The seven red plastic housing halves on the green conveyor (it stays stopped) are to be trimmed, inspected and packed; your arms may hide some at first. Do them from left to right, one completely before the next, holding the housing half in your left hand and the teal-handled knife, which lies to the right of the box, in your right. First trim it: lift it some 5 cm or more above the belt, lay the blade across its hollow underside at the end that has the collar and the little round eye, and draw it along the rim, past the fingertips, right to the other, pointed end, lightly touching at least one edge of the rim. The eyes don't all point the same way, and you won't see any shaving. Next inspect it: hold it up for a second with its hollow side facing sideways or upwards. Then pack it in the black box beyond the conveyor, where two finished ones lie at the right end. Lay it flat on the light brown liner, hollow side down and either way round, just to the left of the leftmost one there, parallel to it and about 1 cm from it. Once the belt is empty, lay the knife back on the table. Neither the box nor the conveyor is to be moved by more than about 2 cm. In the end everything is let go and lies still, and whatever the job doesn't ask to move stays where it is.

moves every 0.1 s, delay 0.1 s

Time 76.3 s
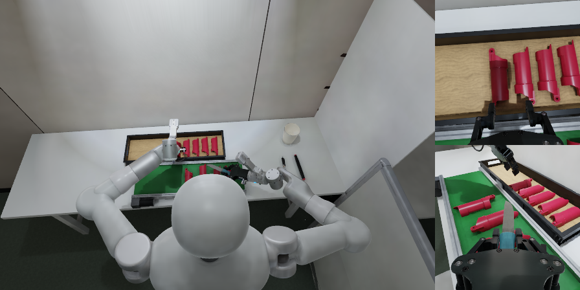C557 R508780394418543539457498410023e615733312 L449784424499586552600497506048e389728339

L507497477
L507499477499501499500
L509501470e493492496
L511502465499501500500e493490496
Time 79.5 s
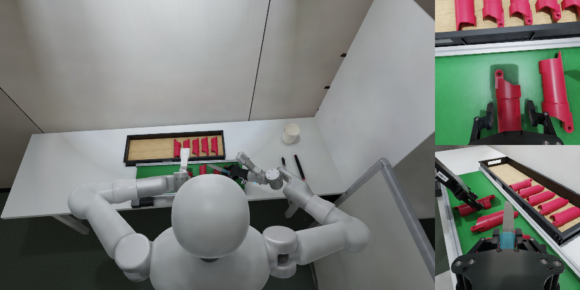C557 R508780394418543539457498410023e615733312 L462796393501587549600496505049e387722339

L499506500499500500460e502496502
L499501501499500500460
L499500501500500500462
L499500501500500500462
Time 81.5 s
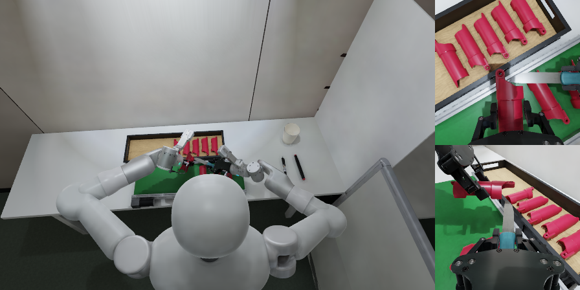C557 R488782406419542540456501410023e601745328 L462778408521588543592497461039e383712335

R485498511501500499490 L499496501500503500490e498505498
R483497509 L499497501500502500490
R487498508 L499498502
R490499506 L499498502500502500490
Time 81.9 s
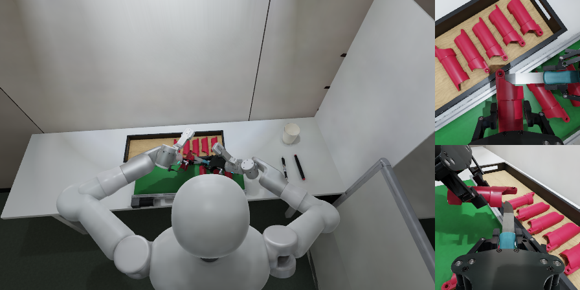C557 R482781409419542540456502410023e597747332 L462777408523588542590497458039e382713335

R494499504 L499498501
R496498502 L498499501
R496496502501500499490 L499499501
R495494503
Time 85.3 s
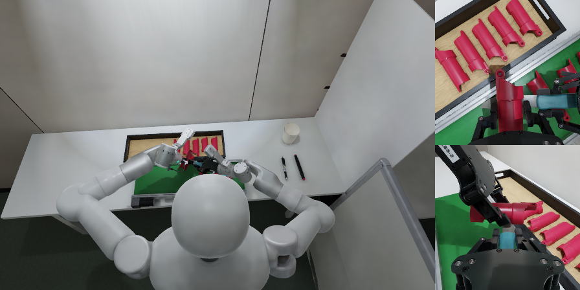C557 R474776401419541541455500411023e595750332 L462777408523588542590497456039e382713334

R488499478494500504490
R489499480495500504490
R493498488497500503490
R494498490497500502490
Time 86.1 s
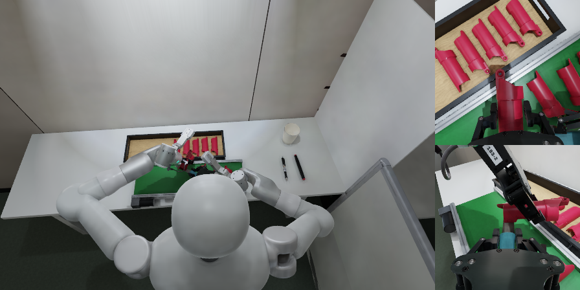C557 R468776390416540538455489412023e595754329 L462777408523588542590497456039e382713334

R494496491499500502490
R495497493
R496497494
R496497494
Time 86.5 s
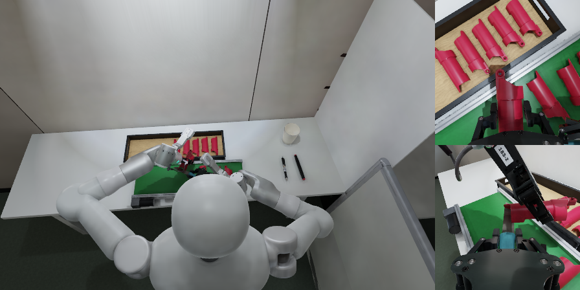C557 R467775388416539538454488412023e594754328 L462777408523588542590497456039e382713334

R496497495
R497498496
R498498497
R498498498
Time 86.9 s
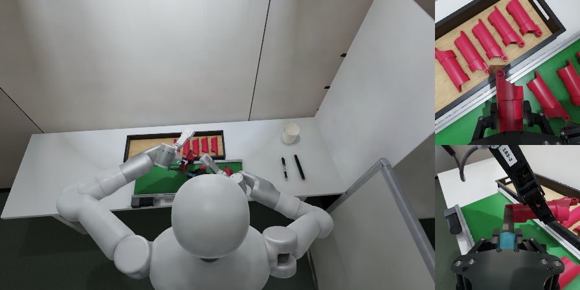C557 R467775387416539538454487412023e594755328 L462777408523588542590497456039e382713334

R498498498
R498498498
R498498498
R499498499
hold
R501501502
R501501502
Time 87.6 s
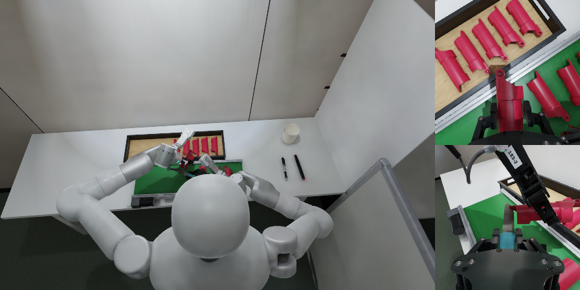C557 R466775386416539537455487412023e595754327 L462777408523588542590497456039e382713334

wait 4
R504503494 L499496500498499496490
R508506487 L499491501497499492490
R520508485 L496489503496498488490
R530507487 L495490503494497485490
R521505493 L494495503496497491490
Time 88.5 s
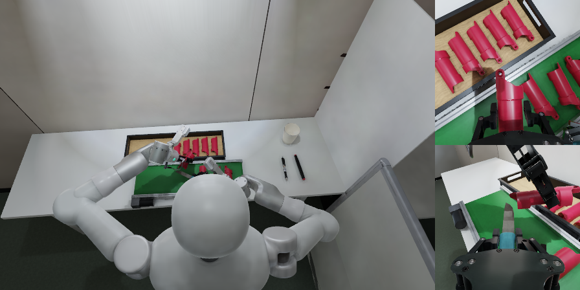C557 R474777383416538537455487412023e600752323 L462773408538585537589479458039e379714331

R521503497501499499490 L494495504496497490490
R529502497502499500490 L495492503494498484490
R536503501502500499490 L488492507493496482490
R533503501502500499490 L488494507493496482490
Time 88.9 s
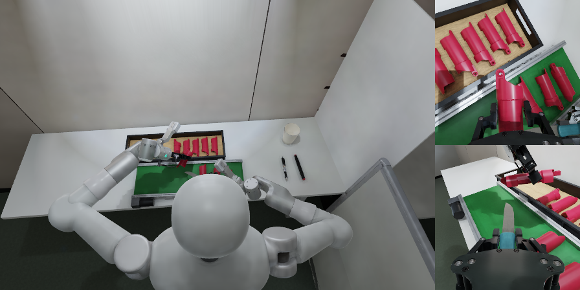C557 R485777383415538537456489411023e608745316 L460770410554578532583458464039e376716326

R531502504 L487495507493496483490
R530503504501500499490 L486495507493496483490
R529502505 L487495508493497482490
R528502505501500499490 L486496508493497482490
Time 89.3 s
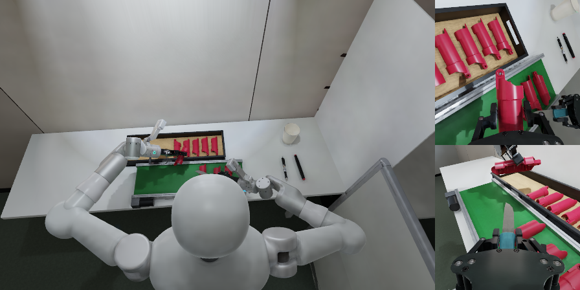C557 R497777385415537538456492411023e614738310 L456768412572564528569434472039e373719322

R527502506 L486496508493496483490
R526503506501500499490 L486496507493496483490
R524502506 L487495507493497482490
R522502506501501500490 L487495507493497483490
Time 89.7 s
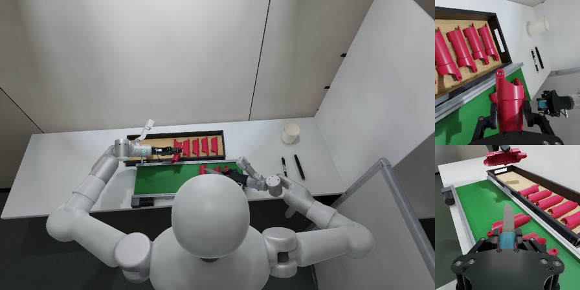C557 R507777388416537539456494410023e617733306 L450765414585545527550415481039e373723321

R521501506 L490495506493497483490
R520502505501500499490 L491494506493497482490
R518501506 L492494505492497482490
R517501506 L493492505492497482490e504505505
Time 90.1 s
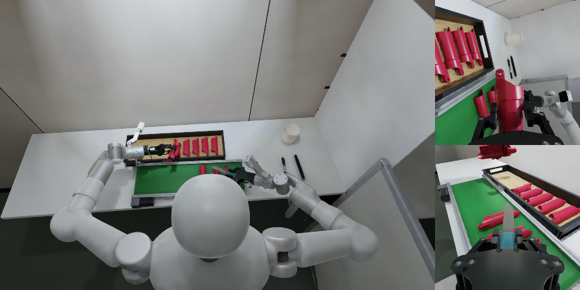C557 R515778391416537540456496410023e618730304 L446762416593523527526404492039e374727322

R516500506 L495491504493497483490e504504504
R515500505501500500490 L496492503493497484490
R513499505 L499493501494498486490
R512500504501500500490 L500496500496499490490
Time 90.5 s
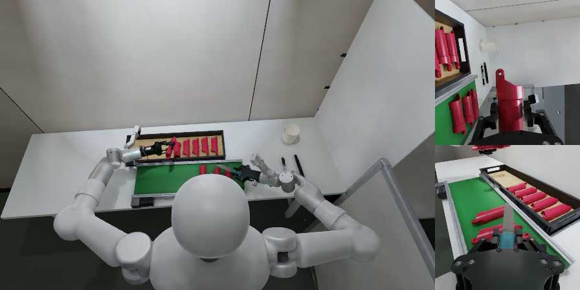C557 R521777393416536540456497410023e619728303 L445758417595503530503400501039e376729323

R507500502 L501496500498499494490
R506500502 L501498501
R506500502
R506500502501501499490
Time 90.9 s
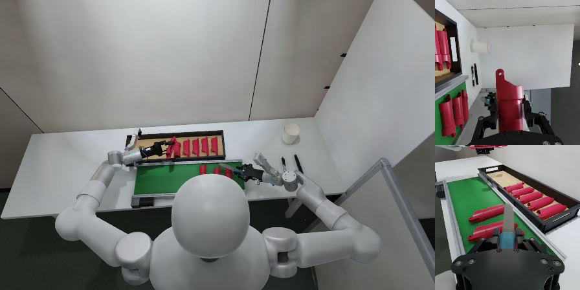C557 R524777394416536540456497410023e619728303 L445758418595498531497400503039e376731323

R505499502
R505499501
R504499501501499500490 Le500494503
R504498501 Le500494503
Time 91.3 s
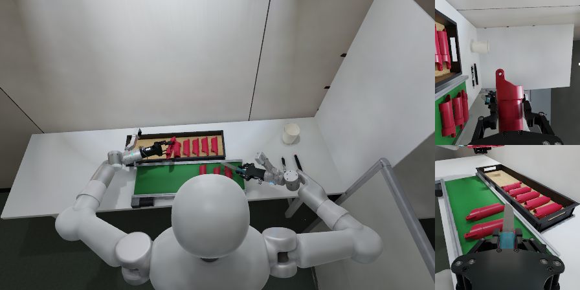C557 R526777395416535541456499410023e619727302 L445758418595498531497400503039e376730323

R502499500
hold
hold
hold
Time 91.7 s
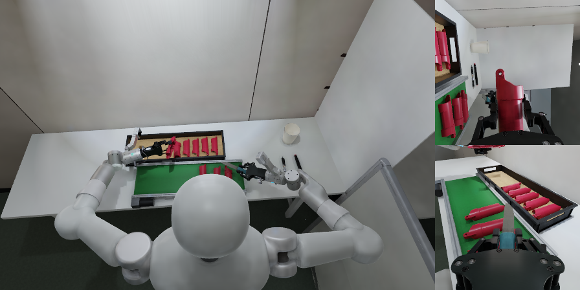C557 R526776395416535541456500410023e619727302 L445758418595498531497400503039e376729324

hold
hold
hold
hold
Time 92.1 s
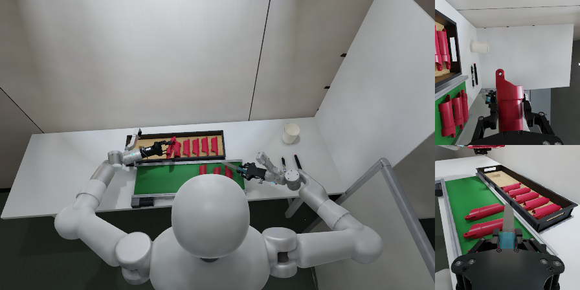C557 R526776395416535541456500410023e619727302 L445757418595498531497400503039e376729324

L498500504501500505490
L495501509501499509490
L492500515502498514490
L490502517502498518490
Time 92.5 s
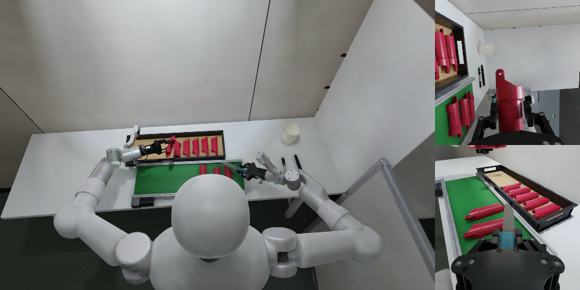C557 R526776395416535541456500410023e619727302 L443759421594510532510401502039e376726325

L490501518503497519490
L491503518503497519490
L492504516503498519490
L492505516502498519490
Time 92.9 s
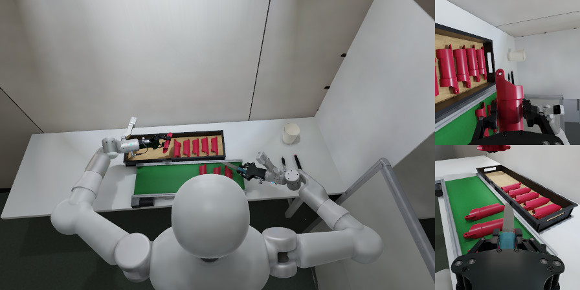C557 R526776395416535541456500410023e619727302 L438761428586536536538408501039e376720327

L492507515502497519490
L493508514503497519490
L495509512503498519490
L495510511502498519490
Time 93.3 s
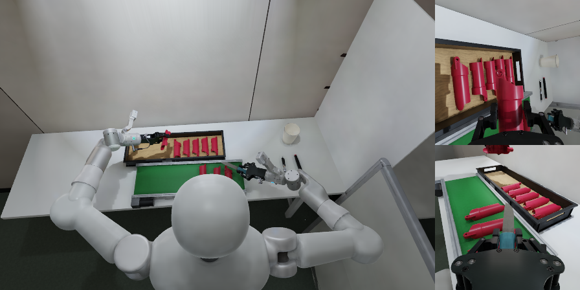C557 R526776395416535541456500410023e619727302 L434766434570558541563422502039e378715329

L496511510502498519490
L496512509503498519490e505499506
L497513507503498519490e505502506
L498514507502498518490
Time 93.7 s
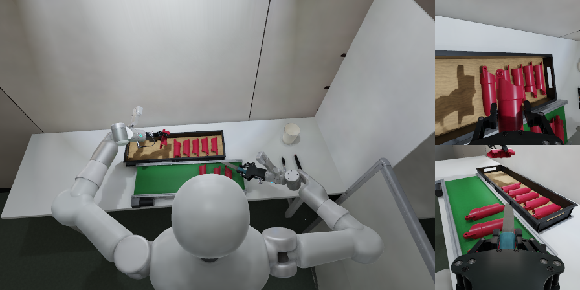C557 R526776395416535541456500410023e619727302 L431771438549575545583444503039e380713332

L499515505501499519490
L499515505502498519490
L499516504503498519490e509506509
L499517503502498519490e511510510
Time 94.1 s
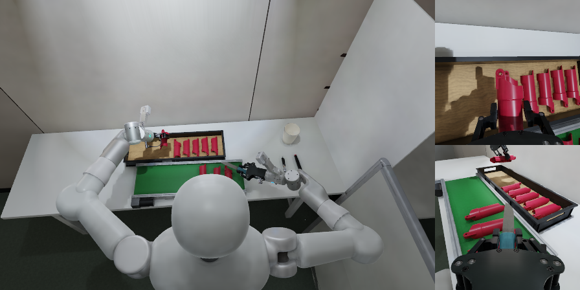C557 R526776395416535541456500410023e619727302 L429777441524584548595470506039e384713336

L501518501501498518490
L502519501502498519490
L501527500501499514490
L503533498500500508490
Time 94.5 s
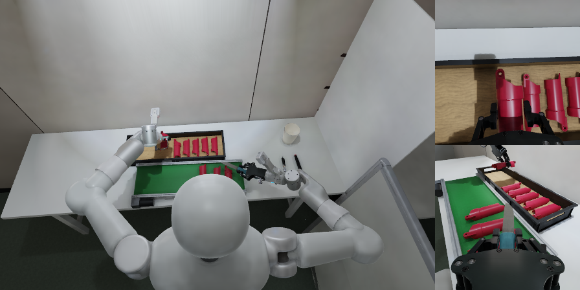C557 R526776395416535541456500410023e619727302 L429785442501587550599494509039e388716340

L498530498500499506490e506521503
L500524498e504521501
L502522498
L501518499
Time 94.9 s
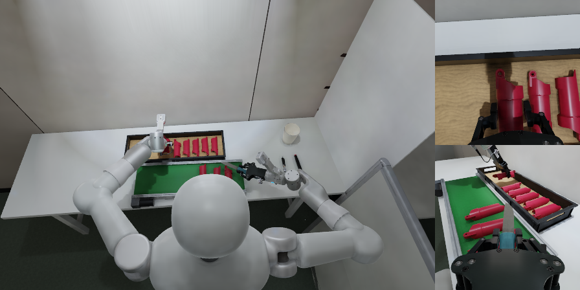C557 R526776395416535541456500410023e619727302 L429795442496586550600499509039e391722342

L500515499
L500512499
L500510499
L500509500
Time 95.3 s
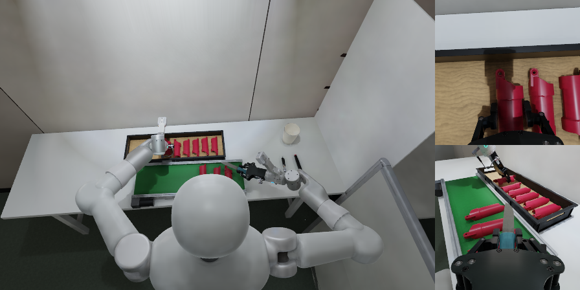C557 R526776395416535541456500410023e619727302 L430800442496587550600499509039e392724342

L500510500
L499509499
L499509499
L499506499
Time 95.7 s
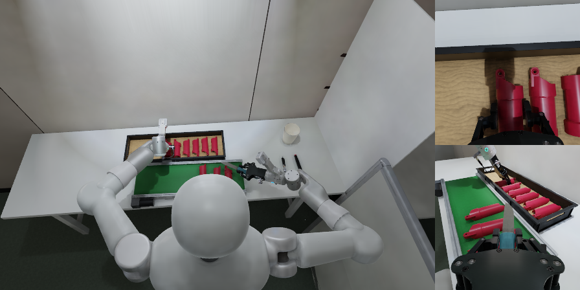C557 R526776395416535541456500410023e619727302 L430803442496587550600499509039e392725343

L500503499
hold
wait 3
L499501500500500500514
L499500500500500500505
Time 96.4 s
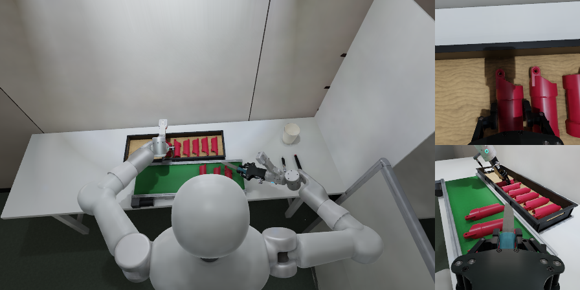C557 R526776395416535541456500410023e619727302 L430803441496587550600499509039e392725343

hold
hold
hold
hold
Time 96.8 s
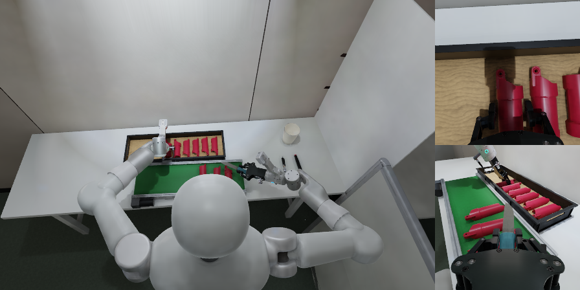C557 R526776395416535541456500410023e619727302 L430803441496587550600499509044e392725342

hold
L499491500
L499482500
L505467497
L510459492
L517465487502501499500
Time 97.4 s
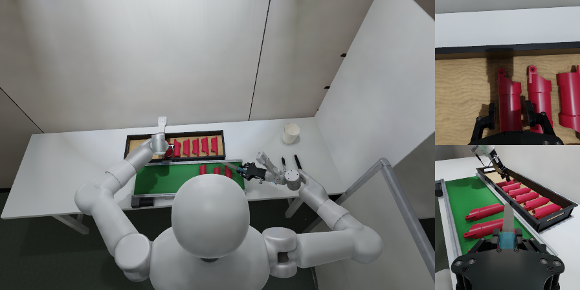C557 R526776395416535541456500410023e619727302 L431793439496587549600499510044e390723341

L522476482503502499500e492503493
L524483477503502499500e493507494
L516491485
L517495485501500499505
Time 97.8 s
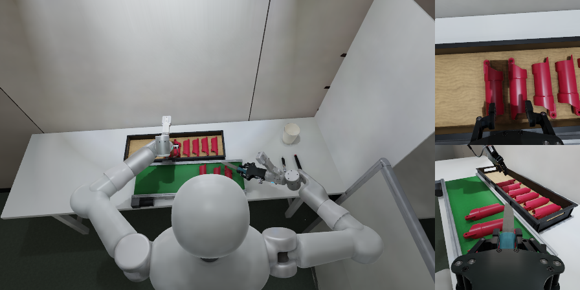C557 R526776395416535541456500410023e619727302 L440785432498585552600498508044e388722339

L521495479501500500505
L528494474
L518496484
L520497484502501499500
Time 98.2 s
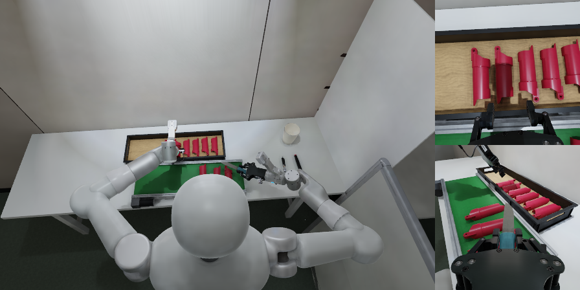C557 R526776395416535541456500410023e619727302 L448783425497585553600498508048e388722339

L524498478
L529499473501502500500
L519499483
L519501483501501499500
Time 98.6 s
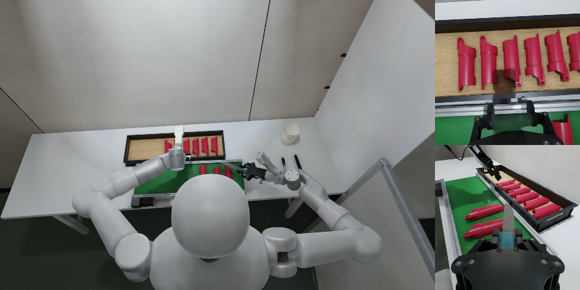C557 R526776395416535541456500410023e619727302 L456782417498583555600498507048e390723341

L523502478
L530504472501502500500
L519503482e508492507
L518505482e508491507
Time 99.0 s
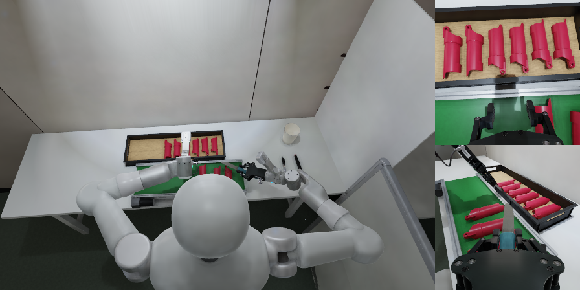C557 R526776395416535541456500410023e619727302 L465784409499583556600497507048e393724343

L521503481502501500500
L526506477
L518506482501501500500
L514507487e511491508
